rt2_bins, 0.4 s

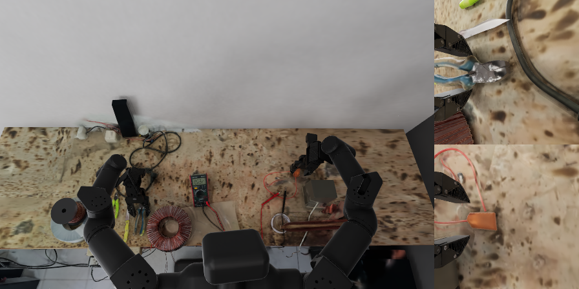R 492 -405 61, 2 0 -100, -20 -98 0, 56. L 301 389 1, -47 -1 -88, 1 -100 0, 57. Camera 52 50 1257, 45 -3 -89, -1 -100 2

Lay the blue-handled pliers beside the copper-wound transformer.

0 129 128 120 128 127 126 125 127 127 127 128 128 130 91
